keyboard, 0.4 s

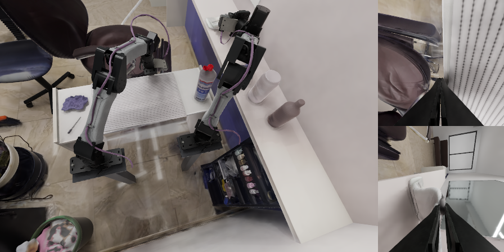R 257 480 781, -35 17 92, 0 -98 18, 9. L -123 769 649, 2 98 19, 27 18 -95, 0. Camera 780, 12 91 39, 99 -13 0

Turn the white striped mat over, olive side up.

R> d6 f42 s31 k13 e1 l1 x9
